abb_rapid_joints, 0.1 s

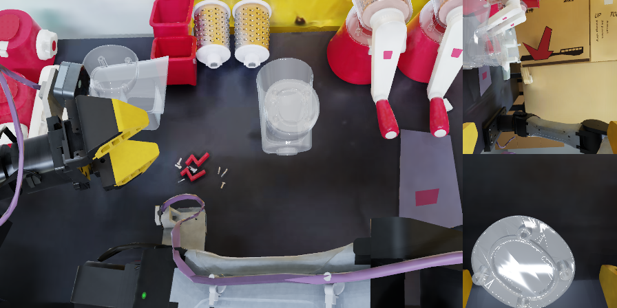R joints 84 120 80 -50 15 81, 81 63 16, 26 -2 -97, 5 -100 3, 92. L joints -18 54 14 39 55 -85, 205 103 228, 29 -96 -1, -7 -3 100, 92. Camera -14 4 726, 37 0 -93, 1 -100 0
T_ROB_R: MoveAbsJ [83.8,119.6,80.1,-50.0,14.7,80.7], vmax, fine, tool0;
T_ROB_R: g_MoveTo 92.4;
T_ROB_L: MoveAbsJ [-17.7,53.9,13.9,38.8,55.2,-84.7], vmax, fine, tool0;
T_ROB_L: g_MoveTo 91.8;

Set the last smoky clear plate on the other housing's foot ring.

T_ROB_R: MoveAbsJ [83.3,119.9,80.3,-48.0,14.5,79.7], vmax, fine, tool0;
T_ROB_R: g_MoveTo 93.0;
T_ROB_L: g_MoveTo 92.8;
